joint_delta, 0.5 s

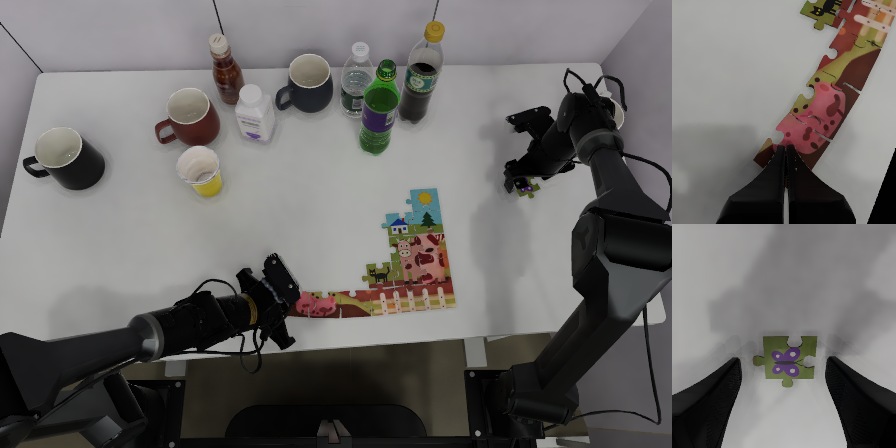R joints -13 117 -87 -1 65 -32, 391 -390 25, 0 1 -100, 34 -94 -1, 69. L joints -55 82 -27 4 8 -3, 166 62 14, 27 -45 -85, -84 -54 1, 0. Camera -3 -2 848, 35 -3 -94, -2 -100 2

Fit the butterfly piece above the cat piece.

R499507524499468498501 L504501511481510520500
